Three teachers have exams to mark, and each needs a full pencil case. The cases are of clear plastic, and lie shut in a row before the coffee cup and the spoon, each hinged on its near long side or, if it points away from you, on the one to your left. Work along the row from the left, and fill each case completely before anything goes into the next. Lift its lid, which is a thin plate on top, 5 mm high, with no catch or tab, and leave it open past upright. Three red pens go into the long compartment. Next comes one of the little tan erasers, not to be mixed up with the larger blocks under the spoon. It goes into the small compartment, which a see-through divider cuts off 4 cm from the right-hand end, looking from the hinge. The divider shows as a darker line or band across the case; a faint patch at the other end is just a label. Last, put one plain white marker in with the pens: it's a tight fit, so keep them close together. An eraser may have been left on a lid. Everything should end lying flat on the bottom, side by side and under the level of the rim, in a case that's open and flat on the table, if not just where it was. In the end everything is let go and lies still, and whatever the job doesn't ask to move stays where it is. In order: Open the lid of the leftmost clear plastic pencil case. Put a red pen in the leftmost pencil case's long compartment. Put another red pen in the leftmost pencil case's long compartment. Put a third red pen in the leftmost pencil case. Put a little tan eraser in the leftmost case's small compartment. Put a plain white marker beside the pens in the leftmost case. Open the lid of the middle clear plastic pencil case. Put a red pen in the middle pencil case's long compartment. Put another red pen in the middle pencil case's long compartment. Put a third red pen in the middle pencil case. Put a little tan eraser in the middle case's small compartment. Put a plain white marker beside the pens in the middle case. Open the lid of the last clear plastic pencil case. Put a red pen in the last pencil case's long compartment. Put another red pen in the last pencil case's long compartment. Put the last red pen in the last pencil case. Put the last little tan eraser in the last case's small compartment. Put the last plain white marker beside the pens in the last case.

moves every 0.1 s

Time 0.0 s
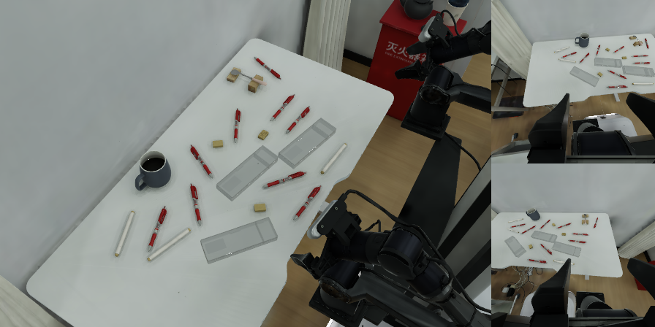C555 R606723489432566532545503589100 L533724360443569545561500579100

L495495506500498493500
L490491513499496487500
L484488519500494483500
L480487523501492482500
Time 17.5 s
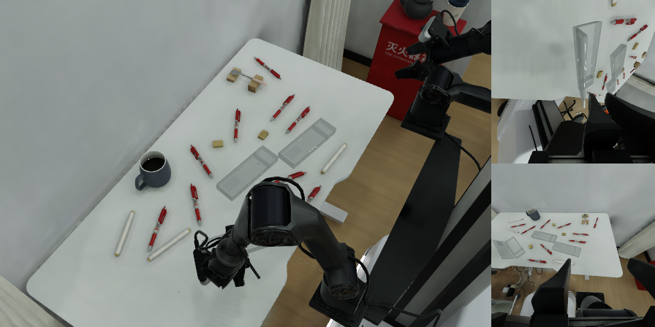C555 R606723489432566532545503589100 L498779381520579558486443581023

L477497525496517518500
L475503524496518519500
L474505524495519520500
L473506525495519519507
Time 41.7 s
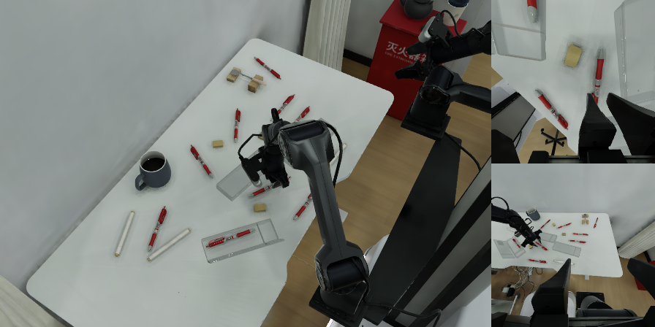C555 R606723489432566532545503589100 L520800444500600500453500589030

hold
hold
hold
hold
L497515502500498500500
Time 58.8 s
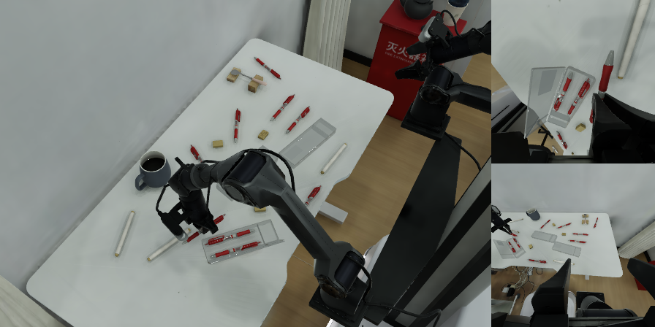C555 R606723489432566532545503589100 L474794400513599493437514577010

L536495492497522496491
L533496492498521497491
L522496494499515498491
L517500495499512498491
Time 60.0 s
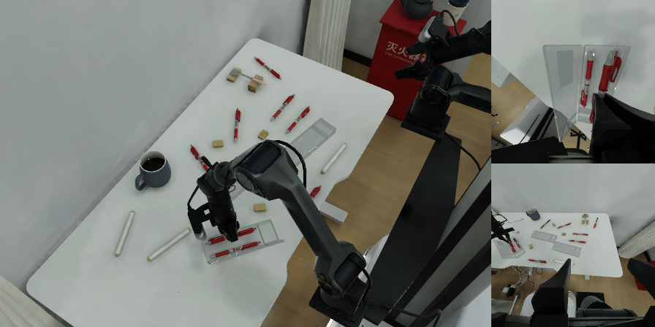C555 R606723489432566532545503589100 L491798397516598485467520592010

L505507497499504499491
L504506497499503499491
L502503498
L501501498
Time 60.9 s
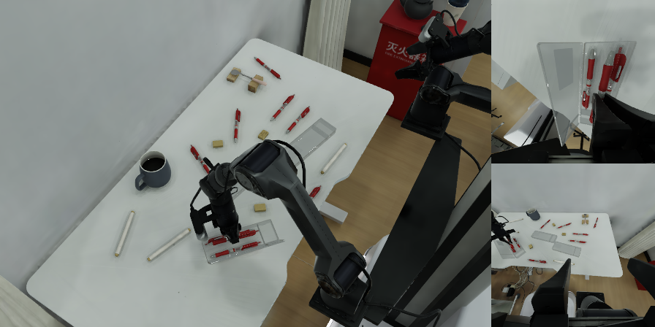C555 R606723489432566532545503589100 L492799397516597484470520593010

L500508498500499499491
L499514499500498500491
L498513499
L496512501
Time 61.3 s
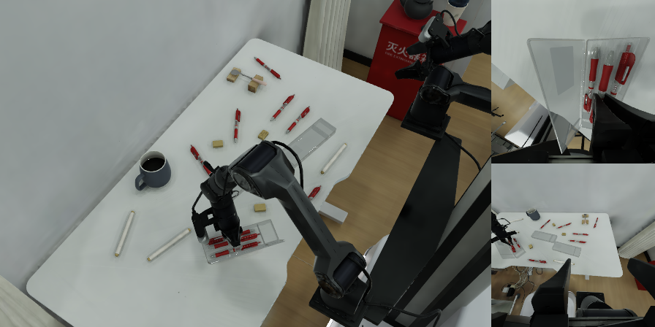C555 R606723489432566532545503589100 L493803396517597483471522593010

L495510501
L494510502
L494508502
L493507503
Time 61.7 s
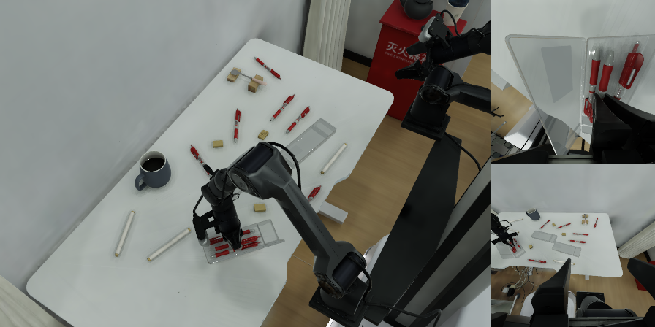C555 R606723489432566532545503589100 L493806396518597483471522593010

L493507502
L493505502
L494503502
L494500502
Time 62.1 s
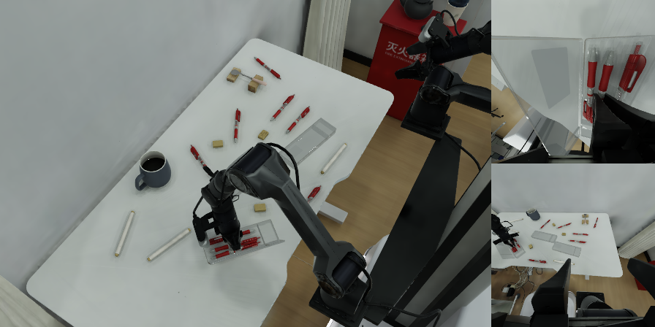C555 R606723489432566532545503589100 L493808396517597483471522593010

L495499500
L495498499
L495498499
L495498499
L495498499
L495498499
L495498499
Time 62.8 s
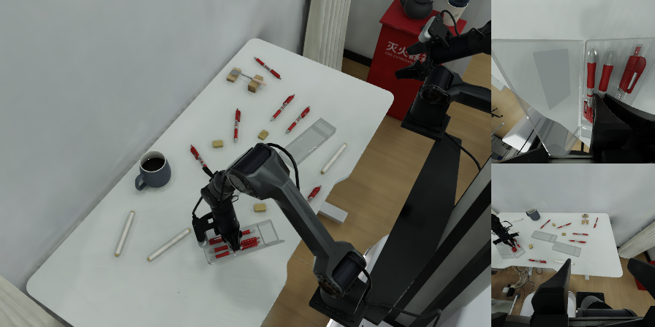C555 R606723489432566532545503589100 L493808395517597483470521593010

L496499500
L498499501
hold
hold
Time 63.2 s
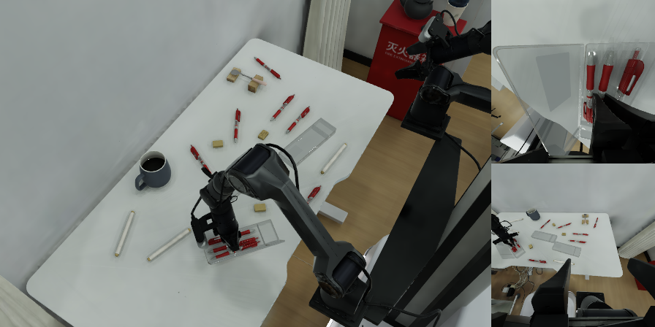C555 R606723489432566532545503589100 L492808395517597484469521593010

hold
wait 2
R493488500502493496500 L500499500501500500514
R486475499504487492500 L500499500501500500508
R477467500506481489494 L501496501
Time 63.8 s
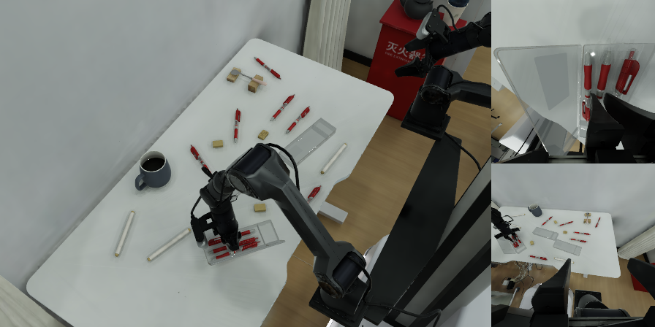C555 R603719489433569528538499593099 L492807396516597484469520593019

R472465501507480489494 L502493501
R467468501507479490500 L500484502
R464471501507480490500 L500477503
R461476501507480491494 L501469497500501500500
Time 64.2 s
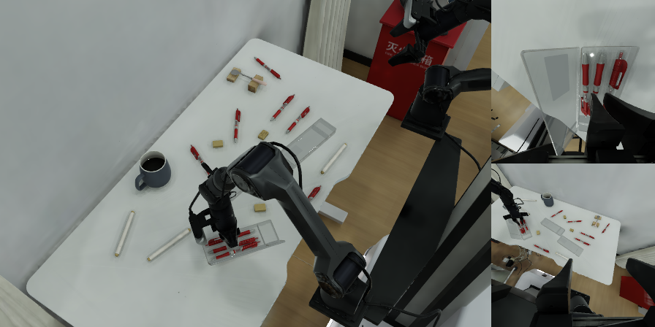C555 R593709488438576517515490598093 L490802396515598485468519593018

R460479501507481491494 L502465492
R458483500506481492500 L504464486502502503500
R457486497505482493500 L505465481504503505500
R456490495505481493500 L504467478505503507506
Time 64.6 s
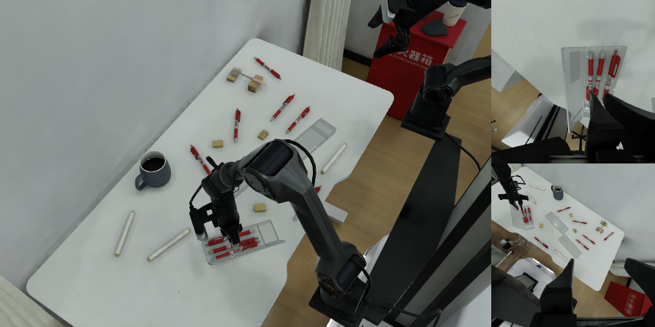C555 R580704489444582510493483598089 L492790392511599488469514594019

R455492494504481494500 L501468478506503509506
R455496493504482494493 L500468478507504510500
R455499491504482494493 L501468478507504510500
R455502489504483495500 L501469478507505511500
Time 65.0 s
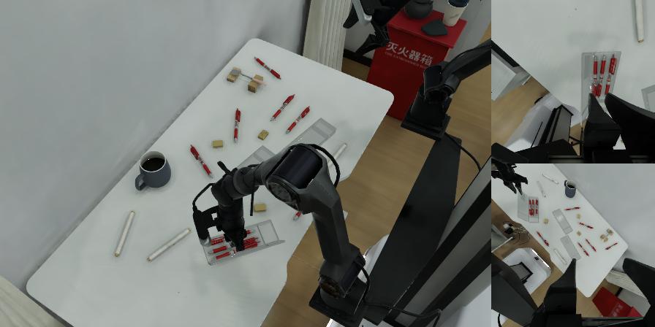C555 R566703487450587504472480594083 L493778385500600496470504595023

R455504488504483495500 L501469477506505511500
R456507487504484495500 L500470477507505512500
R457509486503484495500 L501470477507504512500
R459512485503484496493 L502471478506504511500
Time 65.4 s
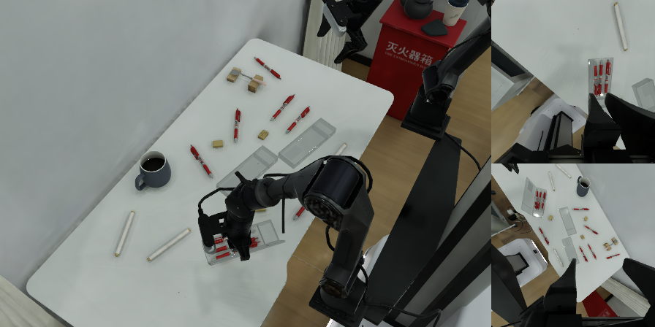C555 R553707484457590499456480588083 L493769377488599503474494596023

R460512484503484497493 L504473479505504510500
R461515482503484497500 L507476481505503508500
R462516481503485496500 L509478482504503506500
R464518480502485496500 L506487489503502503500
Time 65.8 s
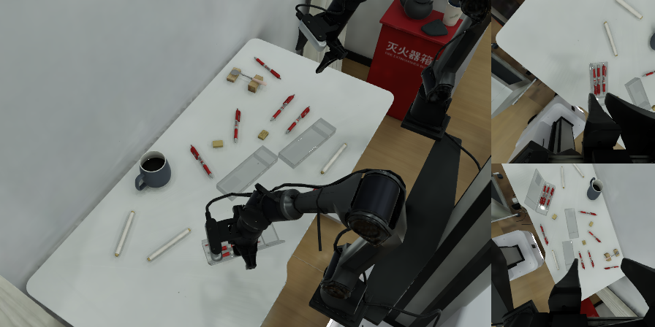C555 R539713479463593495439480577077 L495759370477597510478485596023

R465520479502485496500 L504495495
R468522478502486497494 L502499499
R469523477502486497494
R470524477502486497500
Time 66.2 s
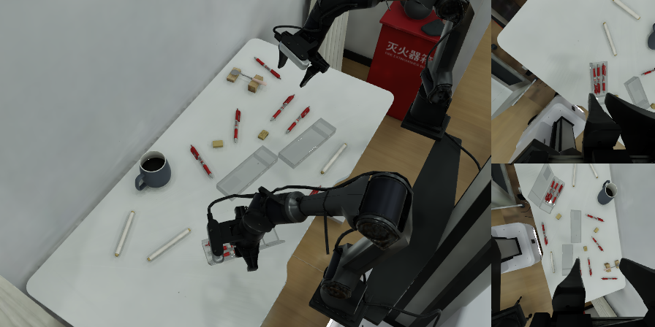C555 R529721472469595493427482566071 L496758369477597511479484596023

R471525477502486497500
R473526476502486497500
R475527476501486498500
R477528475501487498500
